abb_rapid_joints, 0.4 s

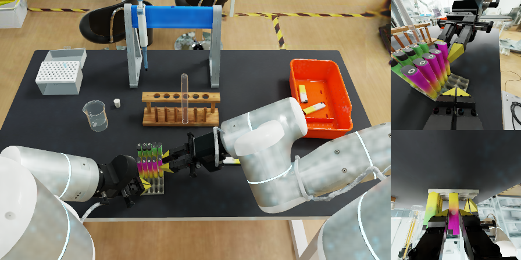R joints -71 45 -59 122 3 93 138, 599 88 58, -2 87 -49, -100 -3 -2, 21. L joints 80 76 68 117 61 96 -11, 550 138 20, 31 -64 -71, -91 -43 -1, 0. Camera 66 24 859, 63 -2 -78, -2 -100 1
T_ROB_R: MoveAbsJ [-71.0,45.3,-59.2,121.6,2.9,92.7,137.9], vmax, fine, tool0;
T_ROB_R: g_MoveTo 20.7;
T_ROB_L: MoveAbsJ [79.8,76.0,68.1,116.7,60.8,95.9,-11.1], vmax, fine, tool0;
T_ROB_L: g_MoveTo 0.0;

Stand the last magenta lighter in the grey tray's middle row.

T_ROB_R: MoveAbsJ [-70.2,45.2,-60.0,121.0,3.0,92.6,137.4], vmax, fine, tool0;
T_ROB_R: g_MoveTo 8.8;
